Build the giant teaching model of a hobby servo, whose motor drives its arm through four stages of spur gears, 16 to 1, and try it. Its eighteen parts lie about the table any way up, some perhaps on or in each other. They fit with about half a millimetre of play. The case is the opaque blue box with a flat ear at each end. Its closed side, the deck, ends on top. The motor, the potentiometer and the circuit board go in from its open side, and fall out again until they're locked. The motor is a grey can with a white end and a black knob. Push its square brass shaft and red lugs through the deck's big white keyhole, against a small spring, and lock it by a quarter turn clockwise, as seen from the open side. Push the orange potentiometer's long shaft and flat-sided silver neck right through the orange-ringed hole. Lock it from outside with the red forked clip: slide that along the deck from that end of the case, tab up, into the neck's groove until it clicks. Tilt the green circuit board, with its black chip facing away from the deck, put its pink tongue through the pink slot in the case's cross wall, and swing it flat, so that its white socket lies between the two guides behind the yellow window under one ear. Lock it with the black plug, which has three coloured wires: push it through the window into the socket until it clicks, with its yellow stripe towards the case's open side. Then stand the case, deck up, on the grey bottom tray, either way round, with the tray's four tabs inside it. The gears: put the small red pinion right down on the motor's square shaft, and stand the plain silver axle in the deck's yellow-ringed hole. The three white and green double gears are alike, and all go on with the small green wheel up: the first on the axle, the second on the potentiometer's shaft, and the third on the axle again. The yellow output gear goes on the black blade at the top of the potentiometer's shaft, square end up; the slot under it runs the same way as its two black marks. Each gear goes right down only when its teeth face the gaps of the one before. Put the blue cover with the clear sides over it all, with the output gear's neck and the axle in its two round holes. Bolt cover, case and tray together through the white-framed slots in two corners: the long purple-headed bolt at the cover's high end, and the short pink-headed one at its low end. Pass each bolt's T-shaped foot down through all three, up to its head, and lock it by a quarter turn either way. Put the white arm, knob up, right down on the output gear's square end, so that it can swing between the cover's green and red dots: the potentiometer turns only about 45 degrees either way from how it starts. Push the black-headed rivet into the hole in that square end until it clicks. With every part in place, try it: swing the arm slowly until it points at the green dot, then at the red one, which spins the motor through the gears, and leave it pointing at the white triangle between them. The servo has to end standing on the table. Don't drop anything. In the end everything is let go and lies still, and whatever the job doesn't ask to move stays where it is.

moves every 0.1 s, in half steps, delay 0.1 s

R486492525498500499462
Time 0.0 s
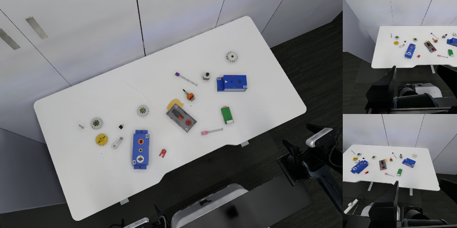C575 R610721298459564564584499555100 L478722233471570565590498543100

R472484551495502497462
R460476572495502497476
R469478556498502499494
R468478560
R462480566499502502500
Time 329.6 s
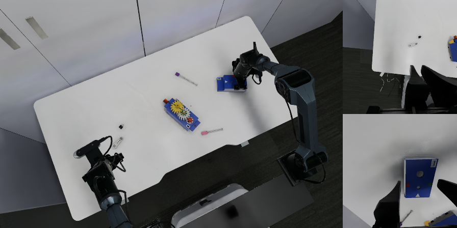C575 R582793376501600500503500400091 L444741274483596524583500556020

L497496505
L496498503
hold
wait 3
R499516497
R497528496
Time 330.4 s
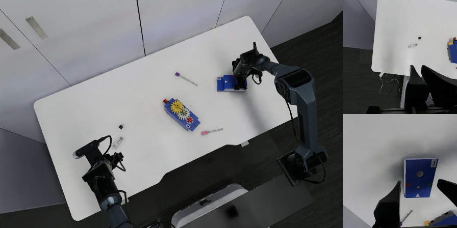C575 R582794375501600500503500400091 L444741274483595525583500556020

R497534496
R493530501
R491524505
R490520507
R490518507
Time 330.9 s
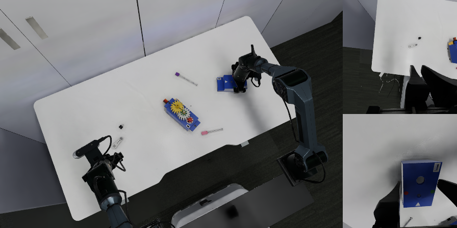C575 R583800373502600497502497400091 L444741274483595525583500556020

R490518507
R490518507
R489514508
R489508508
R490502507
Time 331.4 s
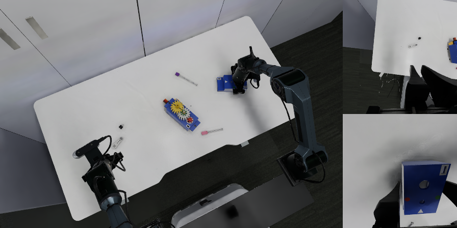C575 R583803373502600497502497400091 L443741274483595525583500556020

R490500507
R490500507
R491500505
R495500502
hold
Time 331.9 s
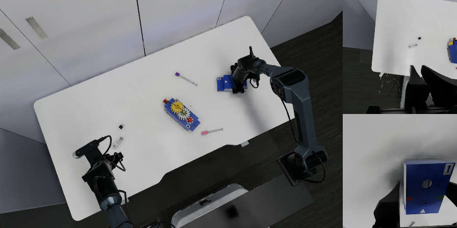C575 R582803375501600499502499400091 L443741274483595525583500556020

hold
R500500500499500502463
R500500500499500502463
R500500500500500500476
R501500498500500500485
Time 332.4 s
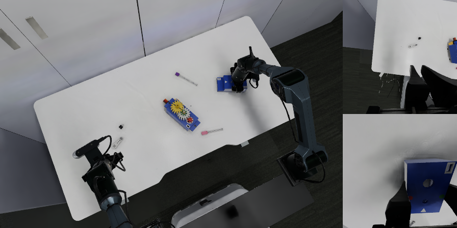C575 R582803375501600499502499400070 L443741274483595525583500556020

R501500498500500500485
R501500498500500500485
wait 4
R501476498
R501452498
R495448497500484500490
R487452499500468500490
R480460486498454499490
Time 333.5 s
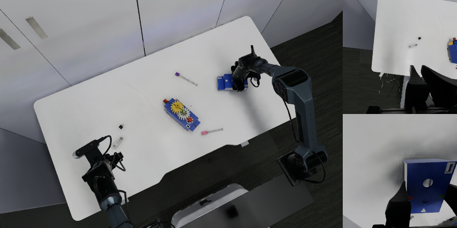C575 R581797375500600501507501400070 L443741274483595525583500556020

R470462475498450499490
R458456467499448497490
R449448463499450497490
R441444457499448497490
R436440452499448497490
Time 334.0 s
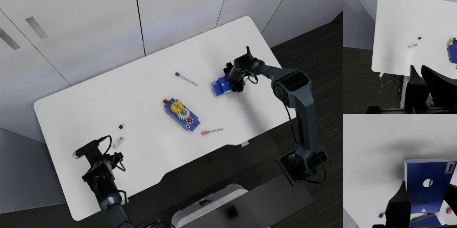C575 R572790369500600501540501408070 L443741274483595525583500556020

R436442452499450497490
R438444453499454497490
R454454465499464497490
R455454468501464498490
R449452467502462496490
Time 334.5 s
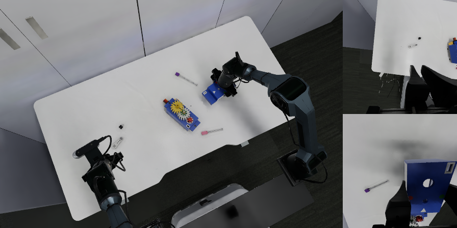C575 R559782359499600500564500423070 L443741274483595525583500556020

R453454473502466496490
R446450470503464499490
R442448468503462499490
R452452475503466499490
R447452473503464499490
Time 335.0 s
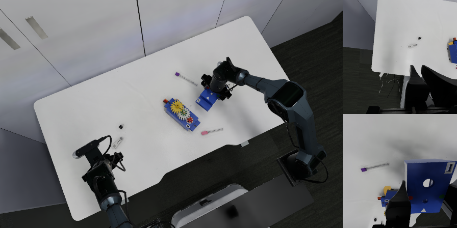C575 R548776352500600499580500440070 L443741274483595525583500556020

R443450471503460499490
R455458479504466497490
R450458474504462497490
R446458470504458497490
R440458468504452497490
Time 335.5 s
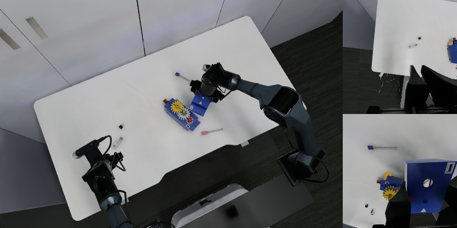C575 R538770347499600500591501458070 L443741274483595525583500556020

R439464465502450496490
R445472467502448496490
R449478472502448496490
R456482477502448496490
R459486479502448496490
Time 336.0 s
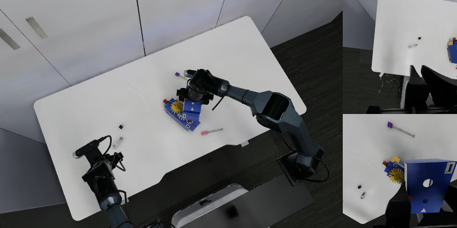C575 R525765339499600501600501491070 L443741274483595525583500556020

R466490484502448496490
R469494486502448496490
R474500490504450497490
R477502493504450497490
R482506496504448497490
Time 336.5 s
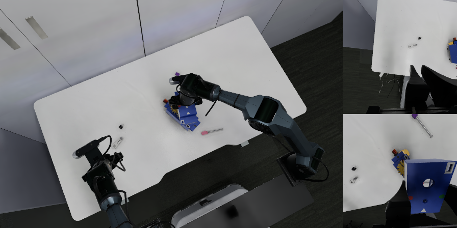C575 R518766335499600500596501528070 L443741274483595525583500556020

R485510499504448497490
R490512502504448497490
R492514503503448499490
R496516509503448499490
R497516512504450500490
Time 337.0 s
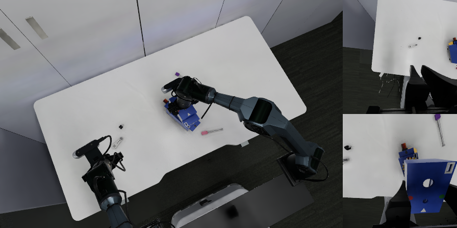C575 R516770334501600499583500556070 L443741274483595525583500556020

R496508514504464502490
R494506513504478502490
R495508511504488502490
R495510511504492502490
R495510511504492502490
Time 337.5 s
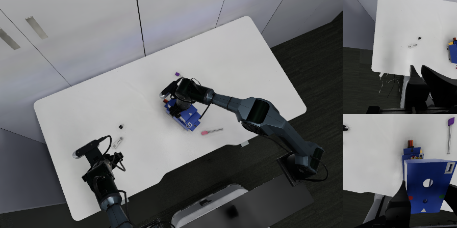C575 R516774334501600499570500571070 L443741274483595525583500556020

R497512512504492502490
R499510511504492502490
R499504511504494502490
R499500511
R498496510
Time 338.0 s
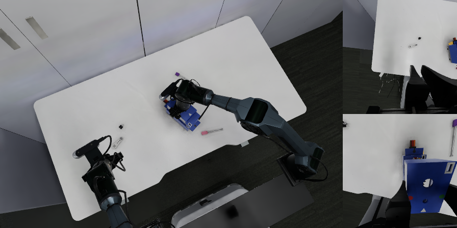C575 R516777334500600499568500574070 L443741274483595525583500556020

R498496508
R500496509
R499494511
R500494509
R499494506
R497496505
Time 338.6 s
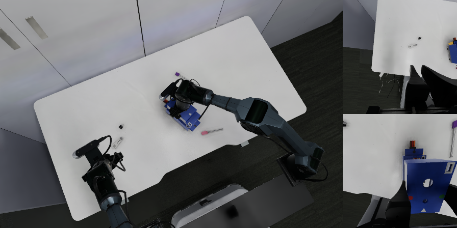C575 R516777334501600500567500574070 L443741274483595525583500556020

R498496504
R498496504
R499496502
R499496502
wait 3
R496500503
R495502506501502503490
R496504505
R500508500
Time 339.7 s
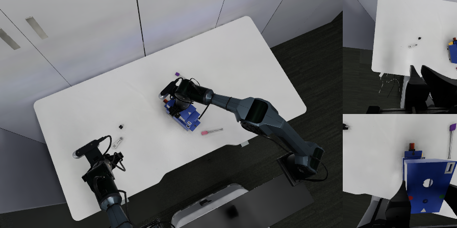C575 R515776335499600501567500574070 L443741274483595525583500556020

R501508498
R501508498
R501508498
R501508498
R501508498
R501506498
R501504498
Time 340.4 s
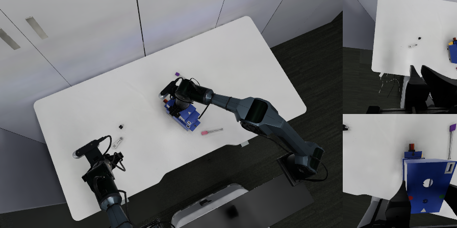C575 R515777336499600501567500574070 L443741274483595525583500556020

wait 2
R504504497
R504508497
R504510497
R501508498
R501510498
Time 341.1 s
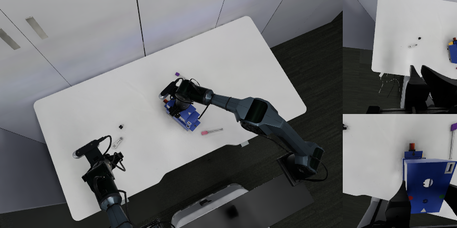C575 R515778336499600501567500574070 L443741274483595525583500556020

R501512498
R501508498
R501504498
hold
hold
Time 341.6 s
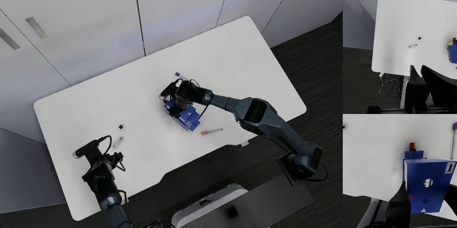C575 R515779335499600501567500574070 L443741274483595525583500556020

R501512498
R500522500
R501530498
R503530499
R503524499
R501520498
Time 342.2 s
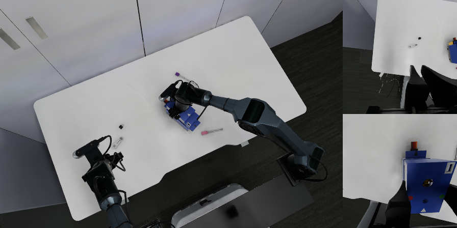C575 R515784335499600501567500574070 L443741274483595525583500556020

R503518499
R503518499
R503518499
R505516498499500497490
R505512498
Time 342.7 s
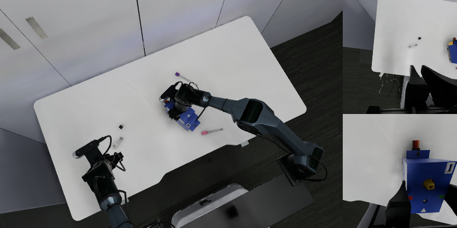C575 R515787335499600501567500574070 L443741274483595525583500556020

R503506499
R503506499
R503506499
R503506499
R503506499
R503504499
R503504499
R503504499
R503504499
R503504499
R503504499
R503504499
R503504499
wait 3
R499500497500500500516
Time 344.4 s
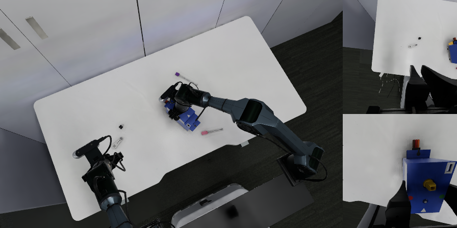C575 R515787335499600501567500574070 L443741274483595525583500556020

R498496495500500500516
R498496495500500500512
R496490498
R496486500
R496486500
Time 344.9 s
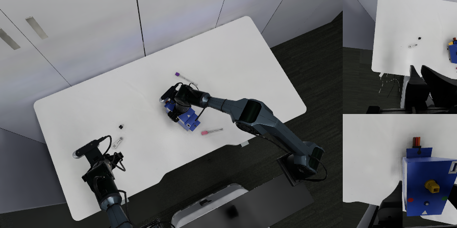C575 R516789335500600500567499574084 L443741274483595525583500556020

R496488500
R496488500
R497490501
R497492501
R498494499
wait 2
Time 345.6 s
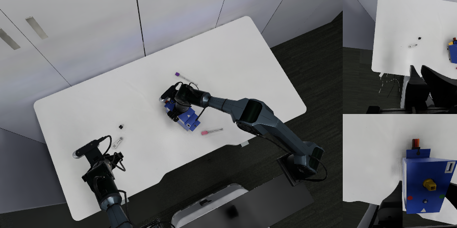C575 R515787335499600501567500574084 L443741274483595525583500556020

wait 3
R501478498
R501456498
R501438498
R502432496
R506426520501498507500
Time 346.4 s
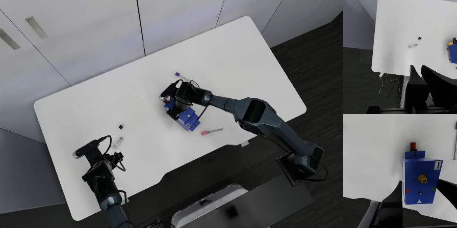C575 R515779335499600501568500574084 L443741274483595525583500556020

R508418544503498517500
R511432567504492529500
R516452585504490535500
R509478566504490529500
R504494566507490528500
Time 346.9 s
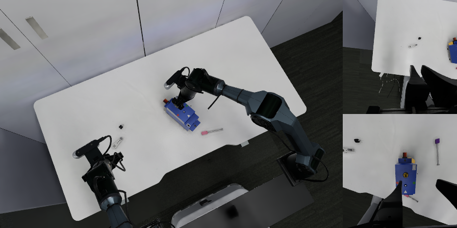C575 R518767347484599503564508576084 L443741274483595525583500556020

R504502572511488529500
R498504561510488527500
R502512572514490526500
R503520579519490525500
R502524576520490523500
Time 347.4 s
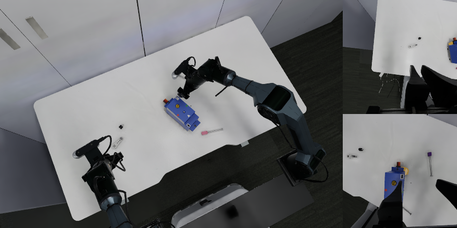C575 R519769358468594508556512582084 L443741274483595525583500556020

R505538580519492520500
R506552576519492516500
R506556571520494514500
R505564569520496509500
R503564565521496508500
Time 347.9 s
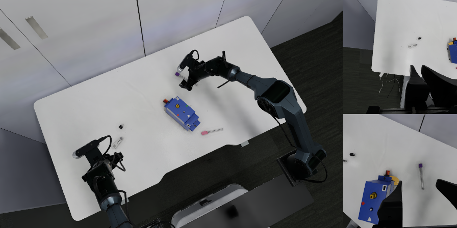C575 R521777372457589517551507586084 L443741274483595525583500556020

R502560561519498507500
R500540547514498507500
R498532541513500506500
R494528537509502504500
R493528534507502503500
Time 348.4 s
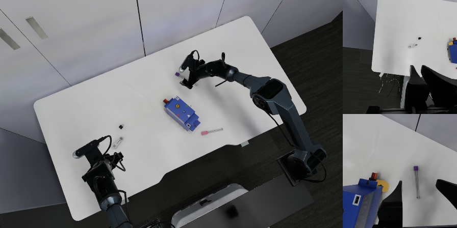C575 R521787378455587523549502587084 L443741274483595525583500556020

R497528530505502503500
R501524527505502503500
R502520525505502503500
R500518524505502503500
R498516523505502504500
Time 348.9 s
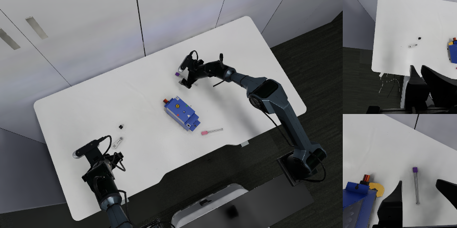C575 R521792381455586524548501587084 L443741274483595525583500556020

R498516523505502504500
R499514522505502503500
R500508520505502503500
R500504518
R501502516
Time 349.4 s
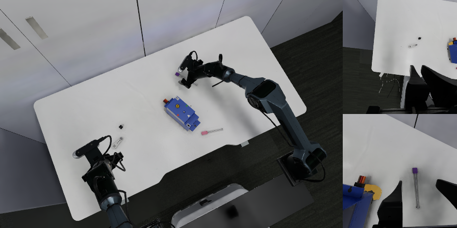C575 R520795382455586525548501587084 L443741274483595525583500556020

R501500516
R500502513
R500502513
R501502512
R501500507
R500500504
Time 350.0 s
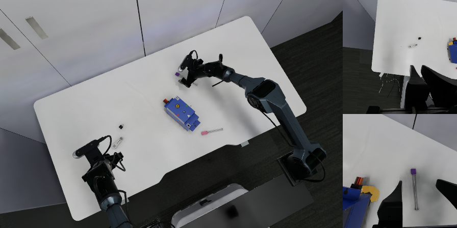C575 R520795384454585526549499587084 L443741274483595525583500556020

hold
hold
hold
hold
R493514501500498500460
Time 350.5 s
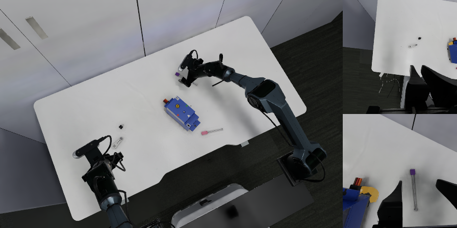C575 R520795384454585527549499587084 L443741274483595525583500556020

R487524500500498500460
R485530499500496500460
R486530496498496499475
R487524494498496499487
R488520492
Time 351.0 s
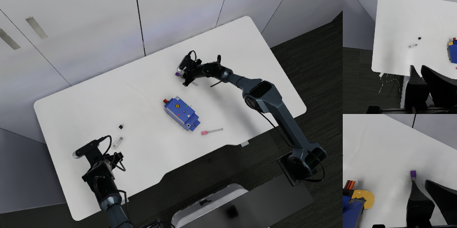C575 R518800386453584528549499587027 L443741274483595525583500556020

R489518490
R491520491
R492520489
R494516489
R495512487
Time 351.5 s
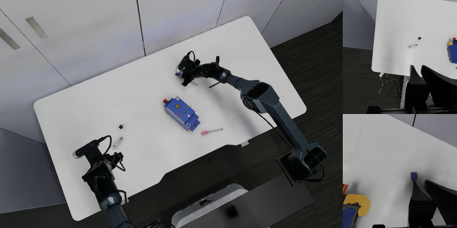C575 R517802387452583528549498587027 L443741274483595525583500556020

R495506487
R497504488
R495504487
R498504486
R497504488
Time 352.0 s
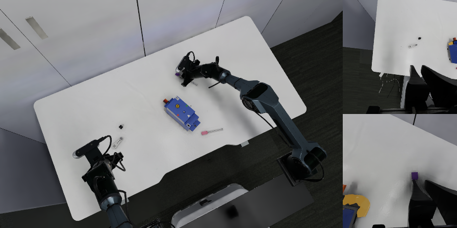C575 R517803387453584527548499587027 L443741274483595525583500556020

R497502492
R498502495
hold
hold
hold
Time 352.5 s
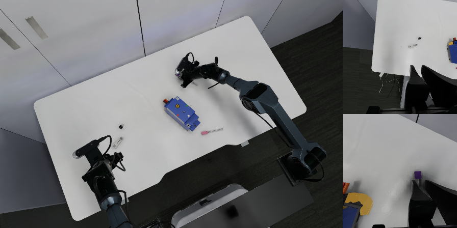C575 R517804386453584526548499588027 L443741274483595525583500556020

R502500501500500500473
R500500500500500500473
R500500500500500500487
hold
hold
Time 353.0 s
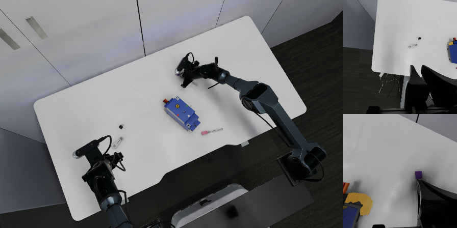C575 R517804386453584526548499588003 L443741274483595525583500556020

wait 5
R502476501 L505492503498492486509
R502452501 L511484505495482473509
R502426496503490499497 L519486507492478465506
R503406495504480500497 L530496507491478463500
R502408492505474498497 L532502508489480466500
R502414477504470497497 L533504515491480467500
